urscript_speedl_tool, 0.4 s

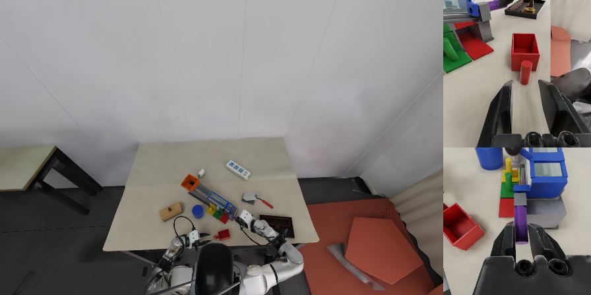R 60 1024 334, -71 56 44, 53 1 85, 14. L -100 1055 247, 91 35 23, 25 -2 -97, 27. Camera 1093, -2 76 65, 100 3 0

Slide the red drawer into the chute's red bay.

speedl(in_tool([0.002, 0.001, 0.000, 0.00, 0.00, 0.00]), a=5) # right
rq_move(167) # right
speedl(in_tool([0.000, 0.000, 0.000, 0.00, 0.00, 0.00]), a=5) # left
rq_move(167) # left
